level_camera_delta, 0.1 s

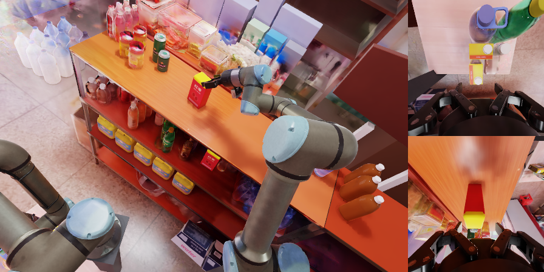R 223 754 862, -51 71 49, -69 0 -73, 88. L -459 1447 312, 10 99 13, -81 0 59, 87. Camera 1730, 21 79 57, 97 -26 0

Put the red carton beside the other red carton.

R498518519500499500499 L500500500500500500501
